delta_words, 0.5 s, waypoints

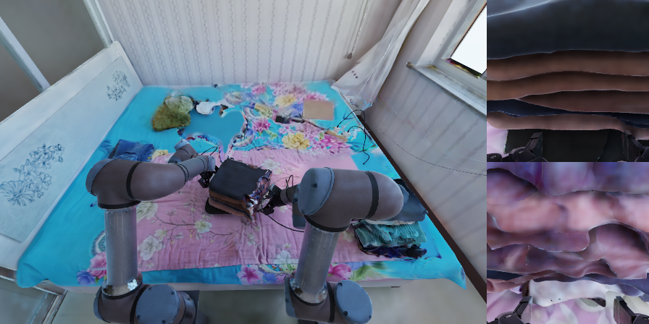R 93 958 592, -56 79 26, 43 0 90, 88. L -171 939 717, 56 79 -26, -41 0 -91, 88. Camera 985, -1 72 69, 100 2 0

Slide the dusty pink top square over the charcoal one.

R right 0 tipaway 0 L right 0
